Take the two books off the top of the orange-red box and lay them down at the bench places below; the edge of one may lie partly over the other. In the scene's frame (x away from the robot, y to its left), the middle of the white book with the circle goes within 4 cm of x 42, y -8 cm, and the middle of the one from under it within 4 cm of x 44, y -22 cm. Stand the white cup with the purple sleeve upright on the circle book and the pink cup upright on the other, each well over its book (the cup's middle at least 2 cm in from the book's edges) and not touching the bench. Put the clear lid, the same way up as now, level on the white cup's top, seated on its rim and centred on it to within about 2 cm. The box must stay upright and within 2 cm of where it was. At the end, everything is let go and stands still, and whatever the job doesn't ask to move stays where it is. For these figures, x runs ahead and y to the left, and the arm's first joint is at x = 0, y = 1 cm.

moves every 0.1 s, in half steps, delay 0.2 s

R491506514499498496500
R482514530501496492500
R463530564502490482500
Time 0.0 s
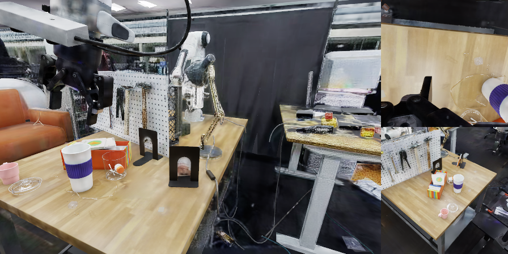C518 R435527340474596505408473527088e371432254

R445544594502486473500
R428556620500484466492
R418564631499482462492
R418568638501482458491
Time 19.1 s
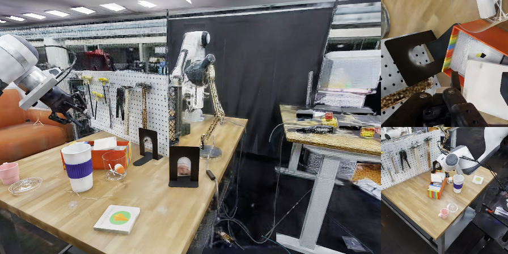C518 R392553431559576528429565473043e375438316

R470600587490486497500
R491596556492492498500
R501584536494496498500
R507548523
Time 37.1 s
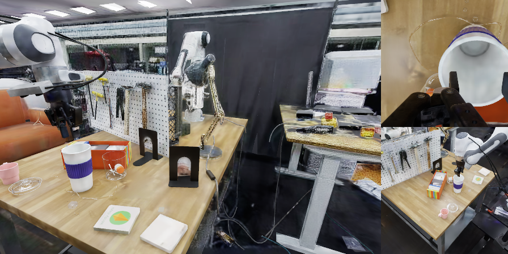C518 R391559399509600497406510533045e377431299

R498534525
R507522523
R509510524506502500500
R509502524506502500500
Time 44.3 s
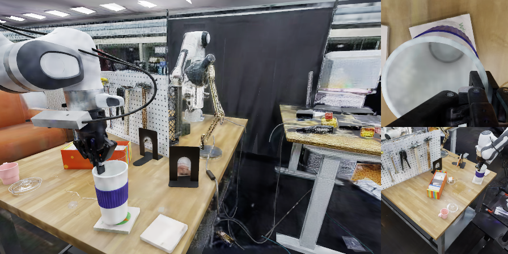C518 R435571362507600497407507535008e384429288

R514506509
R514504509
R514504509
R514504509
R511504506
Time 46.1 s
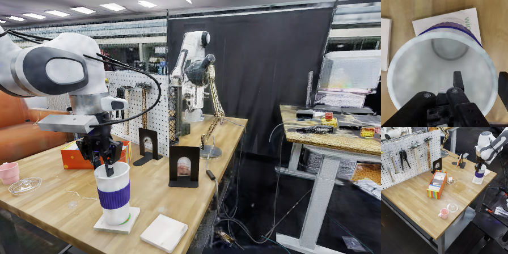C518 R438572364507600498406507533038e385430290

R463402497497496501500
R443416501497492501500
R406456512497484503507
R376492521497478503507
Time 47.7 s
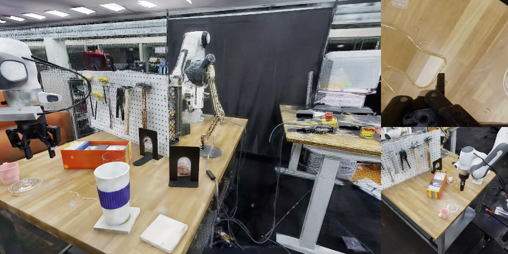C518 R371575389503600501401503485071e374432301

R337550564497474501510
R338550566500474500505
R352546564500476500508
R364544559500478500500
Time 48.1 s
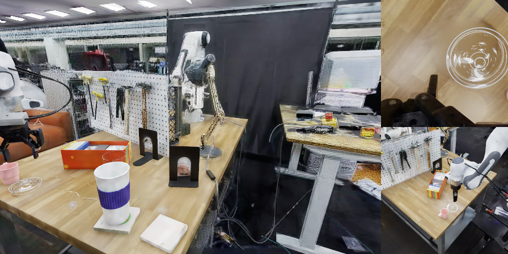C518 R347582397500600500405500469082e369437314

R394534548501482498505
R421524538499488497500
R453512523499494496500
R477502512
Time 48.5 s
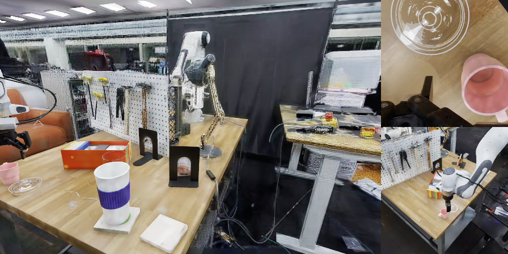C518 R328589405498600500410498457088e364444325

R491494501500500494500
R497490497500502494500
R498488493498502493500
R498488493498502493500
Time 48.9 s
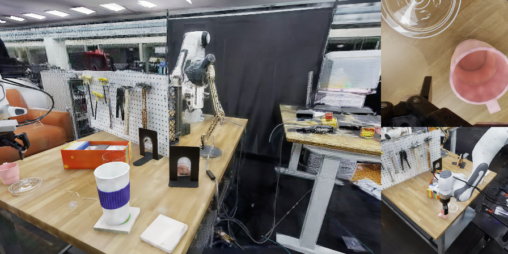C518 R326590407498600501410498456088e363446328

R499490491497502495500
R499490491
R502492492
R504492495
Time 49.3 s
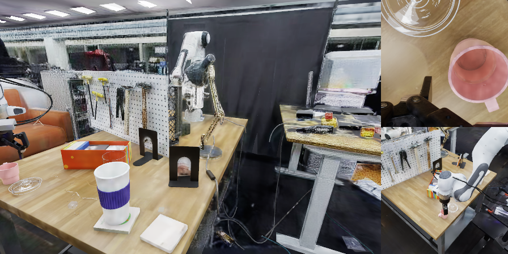C518 R325590407500600500410500457088e363446327

R504492495
R503494497
R501496496
hold
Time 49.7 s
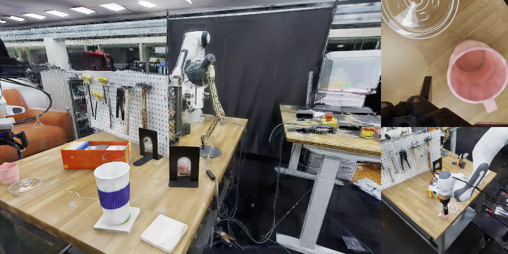C518 R326589406500600500410500457088e363446327

R501502496
R501502496
R501502496
hold
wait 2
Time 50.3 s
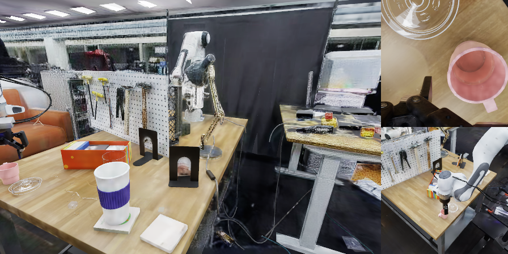C518 R326589406500600499410500457088e363446327

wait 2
R497514503
R497528503
R496540505
R495550509
R494554513
R495556515
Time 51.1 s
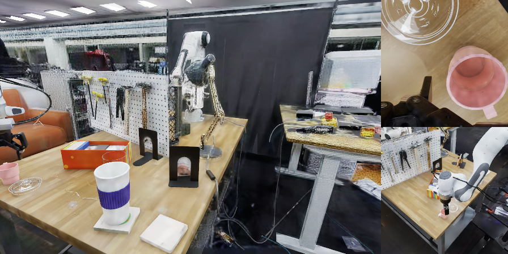C518 R326592404501600498410500457088e363447328

R495552517
R494550519
R493538521
R493530521
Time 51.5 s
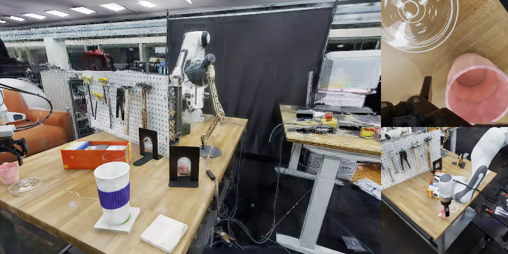C518 R326597404500600498410499457088e362449330

R493522523
R493518523
R493516523
R495516522
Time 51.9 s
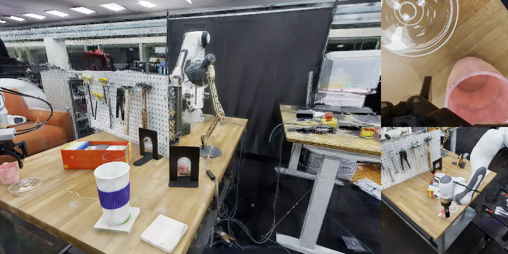C518 R326598404500600498410499457088e362450332

R495516517
R496514511
R498508508
R499502504
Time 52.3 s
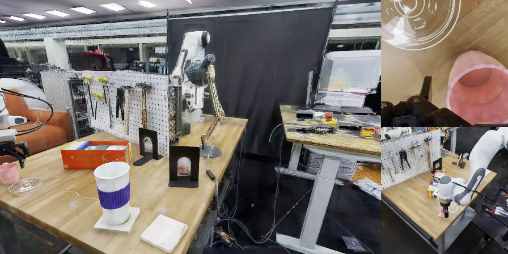C518 R326600406500600500410500457088e361451333

hold
R501496498
R501496496
R501496496
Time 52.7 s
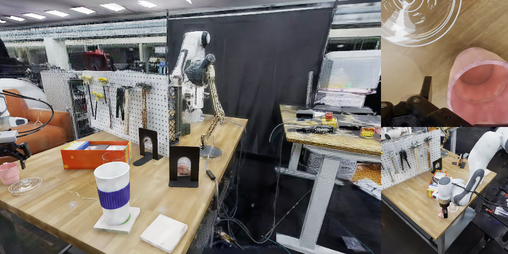C518 R325600407500600500410500457088e361452333

R501496496
R501496496
R501496496
R501496496
R501496496
R501496496
R501496496
R501496496
R501496496
R502498494
R502498494
R501500496
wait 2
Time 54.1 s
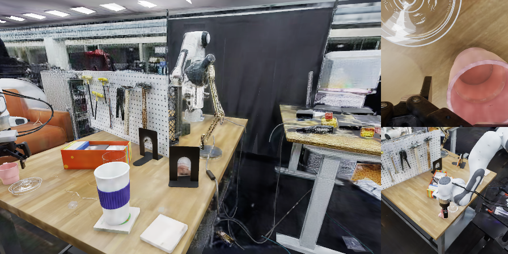C518 R325600406500600500410500457088e361452333

hold
R500500500500500500460
R500500500500500500460
R500500500500500500460
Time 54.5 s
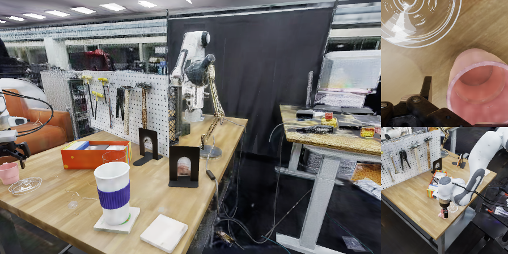C518 R325600406500600500410500457084e361452333

R500498500500500500460
R500498500500500500460
R500500500500500500460
R500480500500500500460
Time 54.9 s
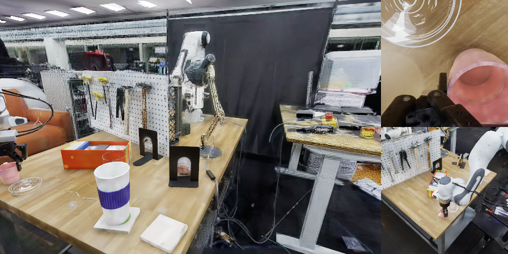C518 R326600406500600500410500457063e361451333

R499460502500500500460
R500416500
R501376496
R505338491
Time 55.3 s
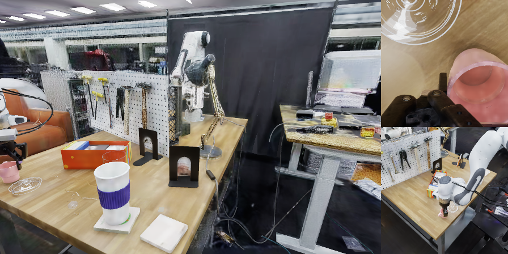C518 R325595408501600501410501457063e362448329

R511316487
R533312475
R553316466
R587342452
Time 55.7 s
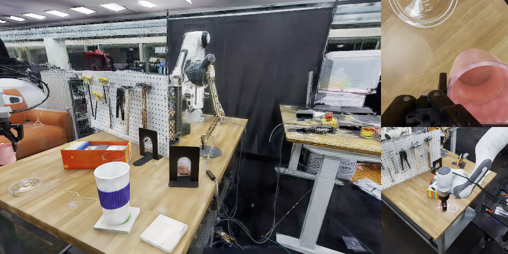C518 R327569408502600501409502459063e365439316

R611364441497496503490
R637402432497496503490
R654430425499496504490
R663460424498496506490
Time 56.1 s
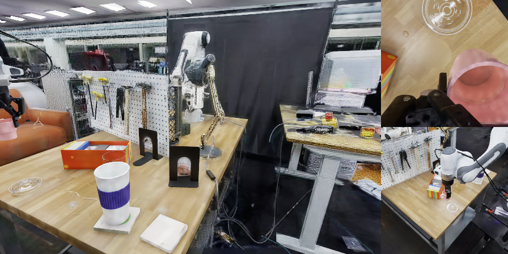C518 R344550402503600501409503459063e370432298

R665480422498494506490
R663490422498494506490
R660492425500494506490
R657492428500494506490
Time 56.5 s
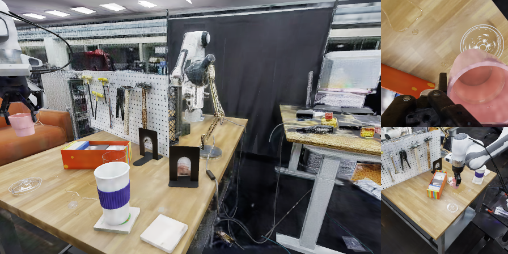C518 R367547393503600500409502460063e373429286

R658490431503494505490
R662490434503494505490
R665490437503492503490
R667490438504492501490
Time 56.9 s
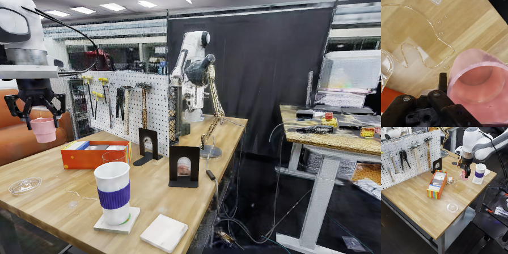C518 R395547380500600499408500460063e376428276

R666490439502492501490
R667490442502492501490
R669490443502492501490
R671490443502494501490
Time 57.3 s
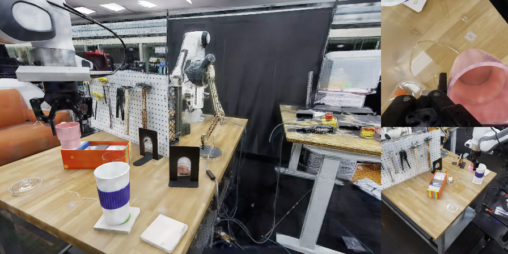C518 R417547371500600499408500460063e378429272

R674488446503494499490
R679490452501494498490
R685496454501492498490
R683510458499492497490
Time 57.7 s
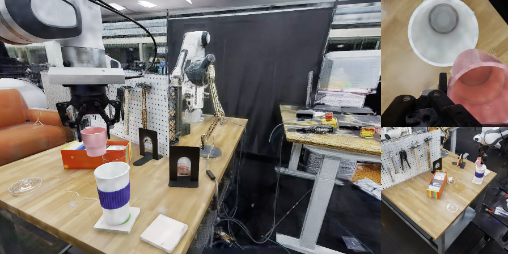C518 R440546360499600501408500461063e380429271

R683522459499492497490
R672546467499494497490
R663566474499494497490
R635594486499494497490
